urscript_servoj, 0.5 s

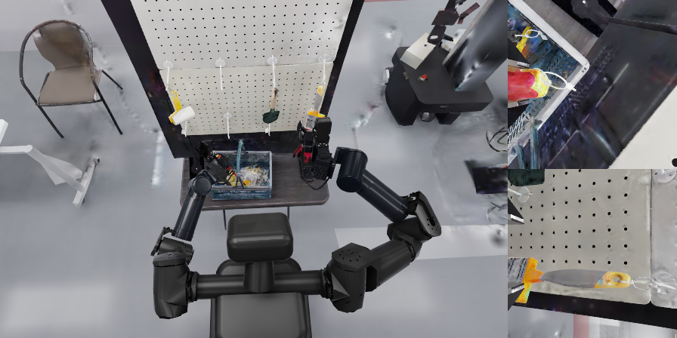R joints -46 -57 33 -130 -97 34 -66, 539 -201 534, 96 3 -27, 3 -100 0, 58. L joints -24 15 -21 -88 84 29 63, 584 151 198, 63 -1 -77, 47 -79 39, 30. Camera -81 -1 1400, 46 1 -89, -2 -100 -2
servoj([-0.8001, -0.9879, 0.5745, -2.2674, -1.6845, 0.5967, -1.1452]) # right
rq_move(116) # right
servoj([-0.4151, 0.2573, -0.3664, -1.5421, 1.4706, 0.5071, 1.0939]) # left
rq_move(182) # left

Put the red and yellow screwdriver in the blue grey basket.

servoj([-0.9790, -0.9819, 0.4870, -2.1452, -1.8432, 0.7572, -1.1402]) # right
rq_move(118) # right
servoj([-0.5815, 0.1398, -0.3601, -1.0721, 1.7068, 0.4083, 1.1206]) # left
rq_move(255) # left
